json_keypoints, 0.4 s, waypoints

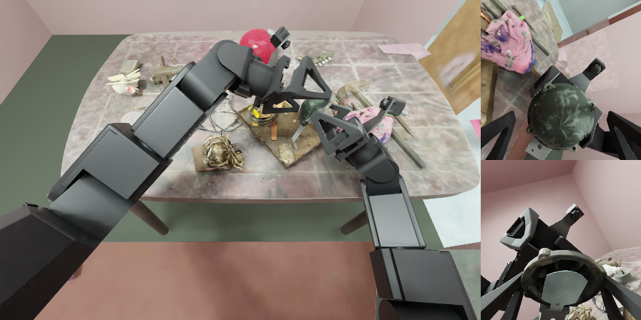R 510 -123 215, 47 78 41, 85 -27 -46, 78. L 523 -102 229, -11 -92 -37, -48 -28 83, 99. Base. Camera 219 26 531, 49 0 -87, 1 -100 0
{"right": {"points": [453.6, -216.1, 165.2, 468.6, -109.5, 237.4, 551.9, -136.0, 192.3]}, "left": {"points": [536.8, 8.4, 273.1, 494.6, -118.7, 278.3, 551.7, -85.6, 178.8]}, "base": [0.0, 0.0, 0.000]}

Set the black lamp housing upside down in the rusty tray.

{"right": {"points": [453.7, -216.2, 165.3, 485.7, -114.9, 228.2, 534.9, -130.6, 201.7]}, "left": {"points": [530.2, -2.5, 263.5, 489.4, -130.0, 269.8, 545.6, -97.2, 169.8]}}
